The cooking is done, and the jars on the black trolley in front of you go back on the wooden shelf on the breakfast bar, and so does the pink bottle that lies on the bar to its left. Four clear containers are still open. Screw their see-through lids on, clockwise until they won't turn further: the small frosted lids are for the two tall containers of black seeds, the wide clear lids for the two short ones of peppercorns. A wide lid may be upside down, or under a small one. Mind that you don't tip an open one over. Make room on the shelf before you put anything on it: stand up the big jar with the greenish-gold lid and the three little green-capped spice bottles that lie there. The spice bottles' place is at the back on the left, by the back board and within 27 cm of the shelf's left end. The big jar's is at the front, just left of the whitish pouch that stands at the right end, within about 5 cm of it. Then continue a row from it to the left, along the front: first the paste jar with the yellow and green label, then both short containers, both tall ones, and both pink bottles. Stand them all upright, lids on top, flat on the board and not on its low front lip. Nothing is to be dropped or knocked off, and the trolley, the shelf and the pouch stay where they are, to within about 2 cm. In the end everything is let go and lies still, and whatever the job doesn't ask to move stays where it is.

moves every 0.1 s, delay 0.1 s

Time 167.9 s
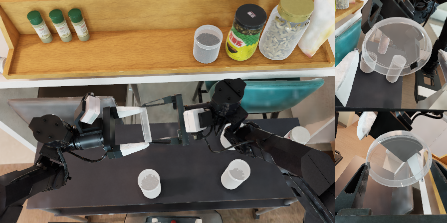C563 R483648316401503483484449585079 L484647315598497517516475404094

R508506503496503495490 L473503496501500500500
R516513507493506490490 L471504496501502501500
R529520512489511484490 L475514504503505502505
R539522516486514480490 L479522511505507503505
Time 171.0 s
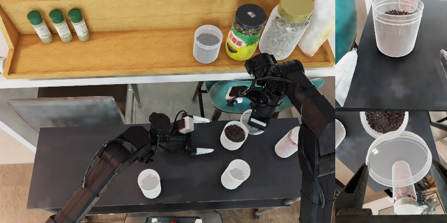C563 R561696339500600501542499591079 L534721340599511504504501400099

L531512498
L535518498
L530516500
L524513500
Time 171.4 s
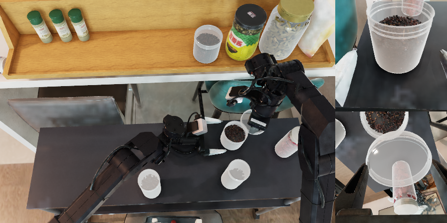C563 R561696339500600501542499591079 L546725339599510505505502400099

L519510501
L517509500
L510507499499500500460
L503504499499500500460
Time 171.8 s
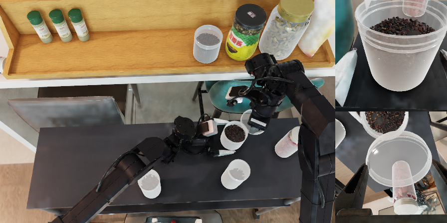C563 R561696339500600501542499591079 L552727340599510505505502400092

L500502500499500500460
L499501501499500500460
L499501501499500500460
L499501500499500501460
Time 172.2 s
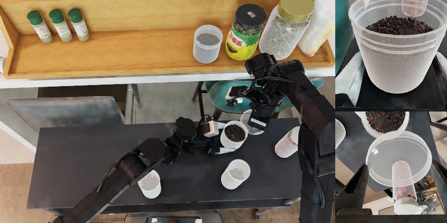C563 R561696339500600501542499591079 L553728340599510505505502400077

hold
hold
hold
hold
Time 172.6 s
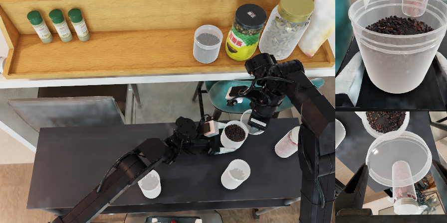C563 R561696339500600501542499591079 L553728340599511505505502400077

R493506500
R485513499
R476523498
R470529496
R480528496
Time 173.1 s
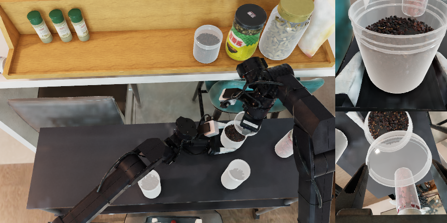C563 R556701340499600502544499590079 L553728340599511505505501400077

R492525497
R499514498
R500505498
R499500499
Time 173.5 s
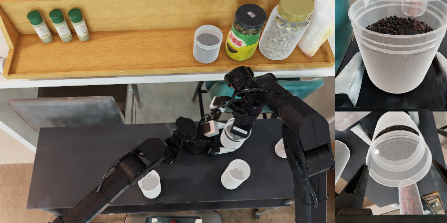C563 R552709339500600500542500591079 L553728340599511505505501400077

hold
hold
R498504501501500500504
R498508502
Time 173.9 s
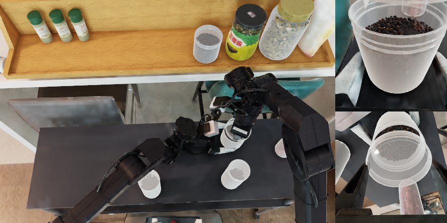C563 R552709339500600501542499591079 L553728340599511505505501400077

R499510501
R499510501500500499500
R500511500
R499512499
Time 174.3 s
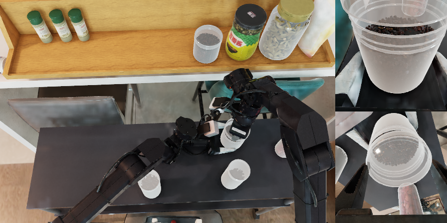C563 R552712340500600502543498590079 L553728340599511505505501400077

R499511499
R500510501
R500506501
R500506501
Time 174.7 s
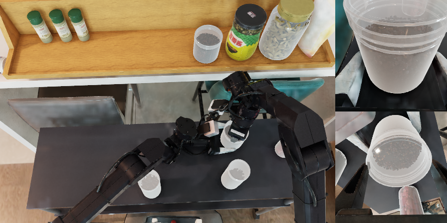C563 R552714339500600502543499590079 L553728340599511505505502400077

R500506501
R500506501
R500506501
R500506501
R500505501
R500506500
R500506500
R500505501
R500505501
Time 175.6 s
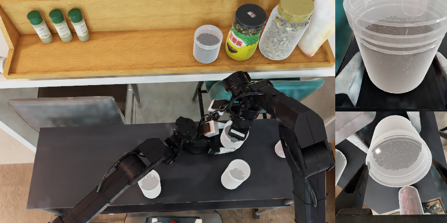C563 R552714339500600502543498590079 L553728340599511505505502400077

R500505501
R500505501
R500506500499514499500
R501506500499528500500
R500505501499532500500
R500505500499532500500
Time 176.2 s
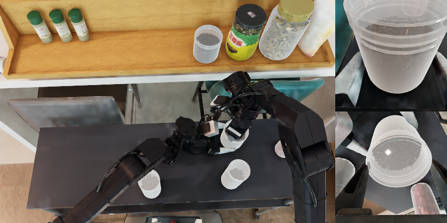C563 R552714339500600502565498576079 L553728340599511505505502400077

R500505500499532500500
R500505500499532500500
R500505500499518500500
R500504500500503500500
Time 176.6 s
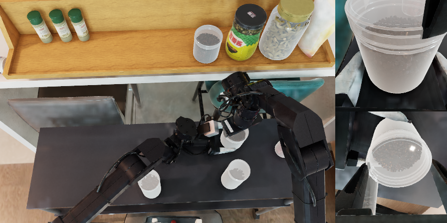C563 R552715339500600501592499540079 L553728340599511505505501400077

R500502500
R500502500
R500502500
R500502500
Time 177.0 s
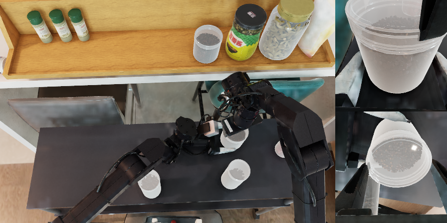C563 R552715339500600502592499539079 L553728340599511505505501400077

R500502500
R500502500
R500502500
R500502500
R500502500
R500502500
R500502500
R500503500499500499507
R500503500
R500503500499517500500
R500503500500534500500
R499500500500539500500
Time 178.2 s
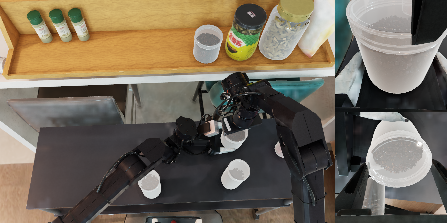C563 R551716339501600501598499522079 L553728340599511505505501400077

R499500500500539500500
R500500501500538501500
R500499501500538501500
R500499501500539501500
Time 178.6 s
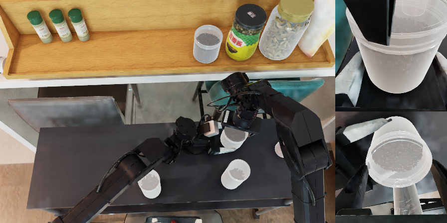C563 R551716339501600501593500464079 L553728340599511505505501400077

R500499501500539501500
R500499501500539501500
R500499501500539501500
R500499501500540501500
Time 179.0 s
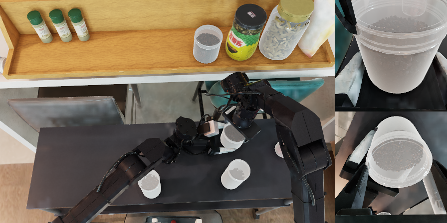C563 R551716339501600501558500418079 L553728340599511505505502400077

R500499501500540501500
R500499501500539501500
R500498501500540501500
R500498501500523501500
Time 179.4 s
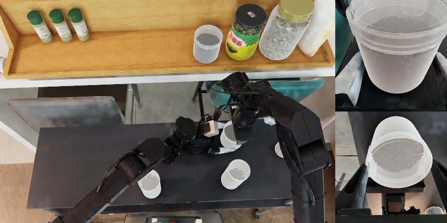C563 R551716339500600500503500400080 L553728339599511505505501400077

R501498502500507500507 L500500502
R501498501
R501498501
R501498500
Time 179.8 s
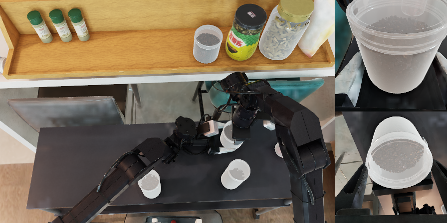C563 R551716340501600500492500400080 L553728340599511505505501400077

R501498500
R501498500
R501498500
R501498500
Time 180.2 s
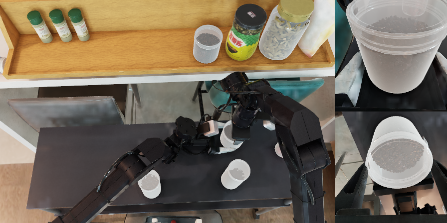C563 R551716340500600500490500400080 L553728340599511505505501400077

R501498500
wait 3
R501499500501500500514
R501499500501500500508
hold
R497499500
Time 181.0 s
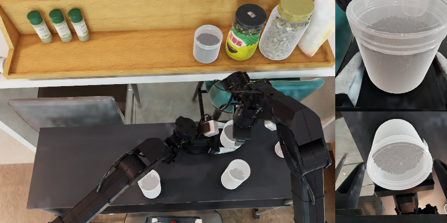C563 R552716340501600500489500401089 L553728340599511505505501400077

R497500500
hold
R499490500
R499479499500498500500
R500475499504485500500
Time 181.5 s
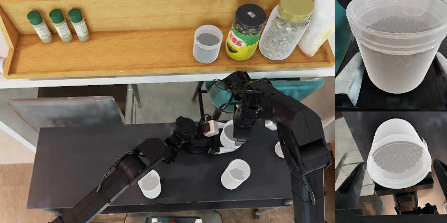C563 R552714340501600500489500401089 L553728340599511505505501400077

R500477499508472499500
R502477494510466497500
R502476491510463497500
R503474489510463497500
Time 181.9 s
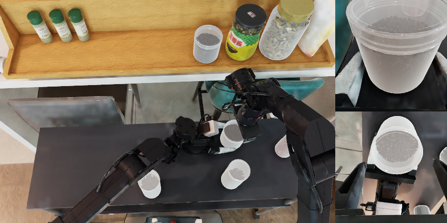C563 R553706339502600510531509405089 L553728340599511505505501400077

R504473489511463496500
R504474487511463496500 L500493500
R504475487511463496500 L500486500
R505475487511463495500 L499476502500500497490
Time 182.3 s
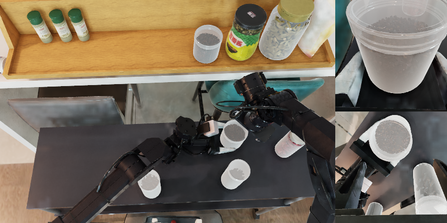C563 R554696334498597524577516438089 L553728340599512505505501400077

R505475487512464494500 L498466504502500494490
R505475486512464494500 L491451510503500491490
R505476486512464494500 L484441517503499489490
R506478487512468493500 L474433523504496488490
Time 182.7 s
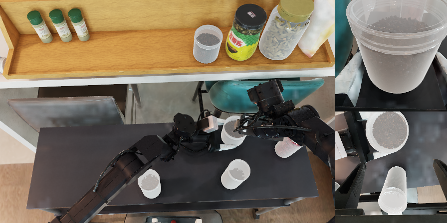C563 R555688329491593535599512492089 L551717341600506505505499400077

R506480488511471493500 L469431522505494488490
R504485491509479495500 L464433518505492489490
R503489494507486497500 L462434515505490490490
R502495496503493498500 L458436513505485492490
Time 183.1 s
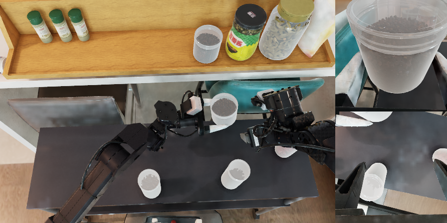C563 R557681325485589543595501531089 L539695349599492513514501401077

R501498499 L455436510506481494490
L453438508507475496490
L451440508508470497490
L455449513506467498490
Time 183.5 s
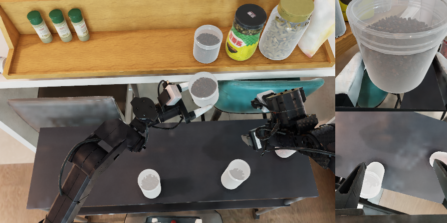C563 R557680325484588544594500535089 L522675356589486543544505410077

L458457518505466498490
L462468529500465500490
L465475538495463501490
L476480544491466500490
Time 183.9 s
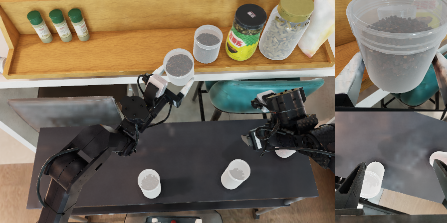C563 R557680324484588544594500535089 L503663368555487582583507445077

L486482546489470499490
L498493542487476499490
L507503537485481499490
L510514521490489500490
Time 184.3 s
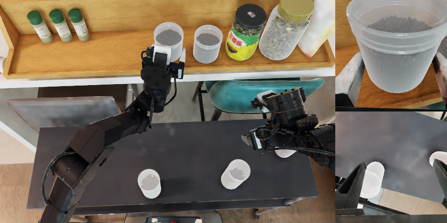C563 R557680324484588544594500535089 L497661386517505598599502483077

L507517508496496500490
L503511502
hold
L500493499
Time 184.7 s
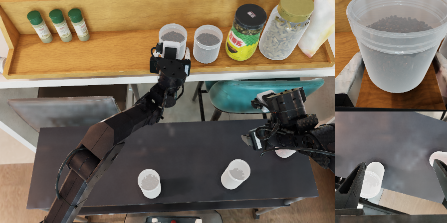C563 R557680324484588544594500535089 L499668390510514599599503490077

L500492499
L500492499
L500493499
L500496500
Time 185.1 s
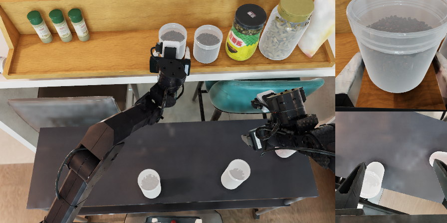C563 R557680324484588544594500535089 L499667390510513599599502490077

L501498500
hold
hold
hold
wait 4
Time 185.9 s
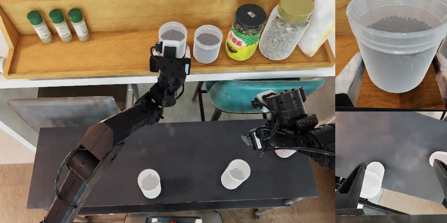C563 R557680325484588544594500535089 L500666390510512599599501490077

L500506499
L501511498
L502514498
L502515499
L500510499
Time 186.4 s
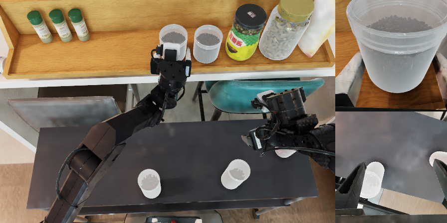C563 R557680325484588544594500535089 L500669389510511599599501490077

L499504499
L500504499499500500514
L500504500499500500513
L500504500499500501510
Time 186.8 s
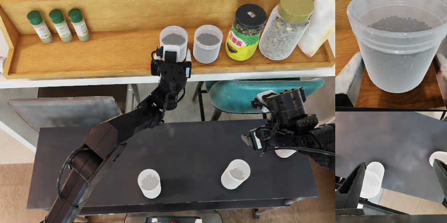C563 R557680325484588544594500535089 L500670389510511599599500490083

L499504500
L500503500
L500502500
hold
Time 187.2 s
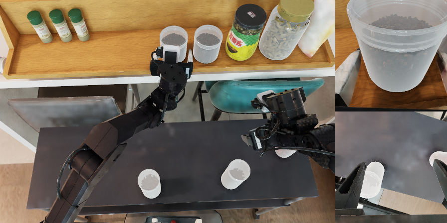C563 R557680325484588544594500535089 L500670389510511599599500490089

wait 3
L499499493
L499498485
L499497481
L500494481
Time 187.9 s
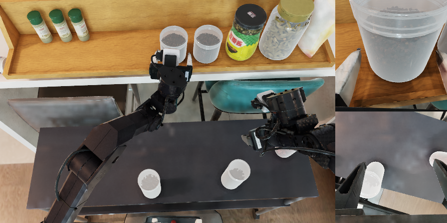C563 R557680325484588544594500535089 L500671386510512599599501490089

L498495482
L498496482
L499496481
L499495481
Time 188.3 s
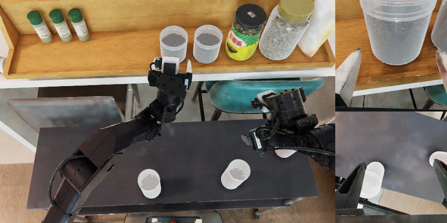C563 R557680325484588544594500535089 L499670379510512599599502490089

L499496483499503501500
L498497485498506502500
L497498487498509504496
L496498487497510505500
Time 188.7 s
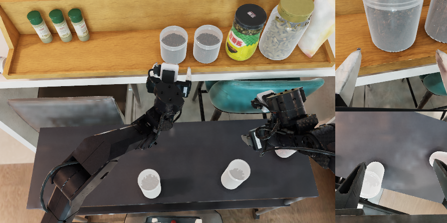C563 R557680325484588544594500535089 L499670372515515598599504484088

L493499486496511506500
L490499486496512506500
L487501483495514507500
L486503479495516508500
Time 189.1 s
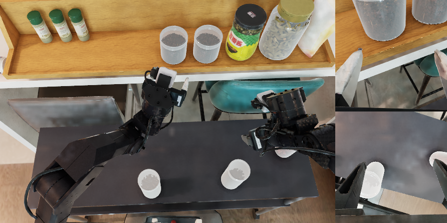C563 R557680325484588544594500535089 L498670366532522592593511466085

L479509471493523510500
L474514465491530511500
L466519461491532510500
L464521459491534509500
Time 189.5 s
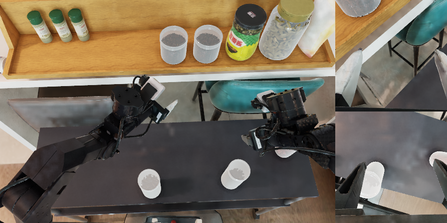C563 R557680325484588544594500535089 L492675354560537571570519431085

L463528456491534507500
L462530455490533504500
L464534454490531501500
L466534454491528498500
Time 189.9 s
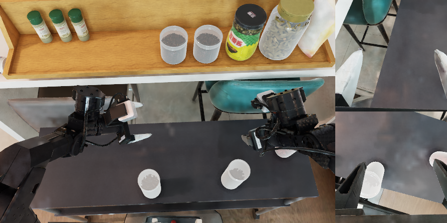C563 R557680325484588544594500535089 L479686335583549527522516404085

L471538452490525495500
L476539450489523492500
L487537452489521491500
L496534455487519491500
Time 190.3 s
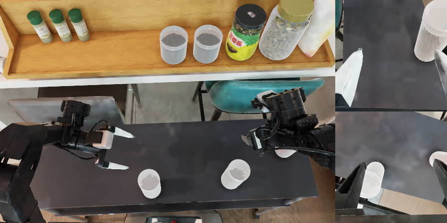C563 R557680325484588544594500535089 L469700314590543489484510402085

L504524467490514493500
L508518477491510495500
L506508489497506497500
L502504497497501499500
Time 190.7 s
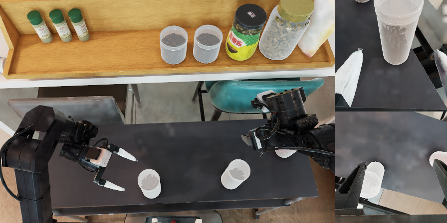C563 R557680325484588544594500535089 L469708302589533468466502406085

hold
hold
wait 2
L509501499
L517503497
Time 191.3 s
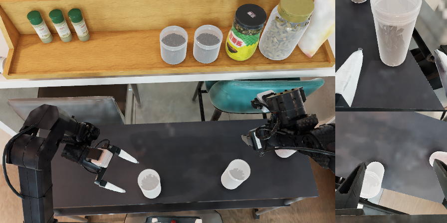C563 R557680325484588544594500535089 L470709302589532468466500406085

L524505491
L527507489
L524507489503502499500
L519506489503502499500
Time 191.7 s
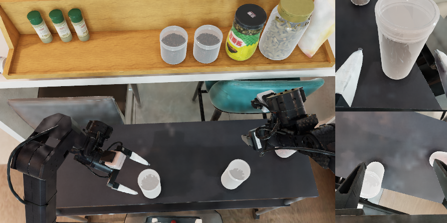C563 R557680325484588544594500535089 L479711300589532468467499406085

L515505491
L513505492
L508503495501501500460
L502502497501500500460
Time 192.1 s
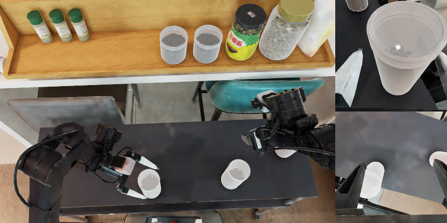C563 R557680325484588544594500535089 L485713297589531468466502406078

L500502499499500501460
L499502499499500501460
L499502499499500501460
L499502499499500501460
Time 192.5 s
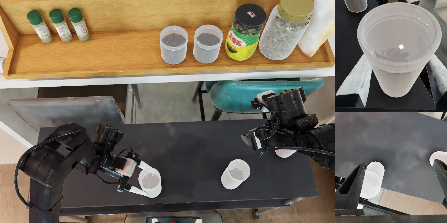C563 R557680325484588544594500535089 L486713297589531468465502406061

hold
hold
hold
hold
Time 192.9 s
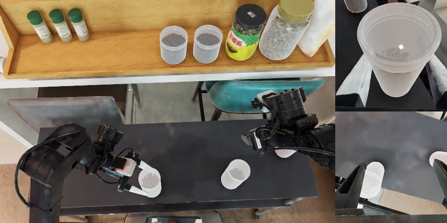C563 R557680325484588544594500535089 L486713297589531468465502406061

L500493500
L500484499
L500475503500497500490
L501468509500495499490
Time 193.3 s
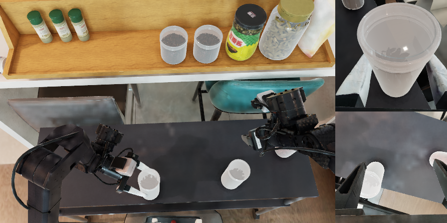C563 R557680325484588544594500535089 L485711296588533467466497406061

L500458521500491500490
L498451531498487501490
L496444543500484501490
L495442548501482501490
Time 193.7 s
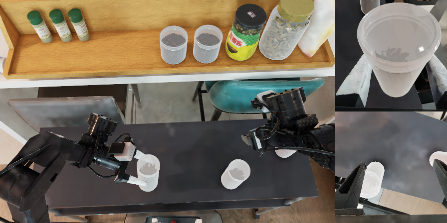C563 R557680325484588544594500535089 L485698304591536478481488403061

L494442551501481501490
L493442550502481500490
L493443551503481500490
L493444551504481500490
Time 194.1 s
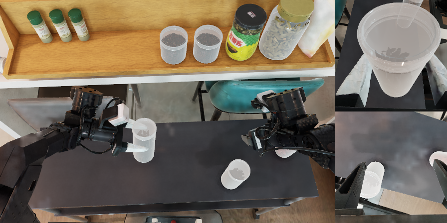C563 R557680325484588544594500535089 L482679324592540502510483402061

L493444552505480500490
L493445552505479500490
L493446553507479500490
L494448553508479500490
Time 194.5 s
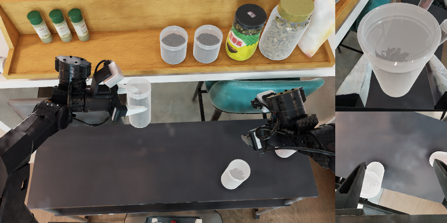C563 R557680325484588544594500535089 L480661345585542531540485409061

L496453555510477500490
L497457557512477500490
L502469559512478500490
L506480560512479500490
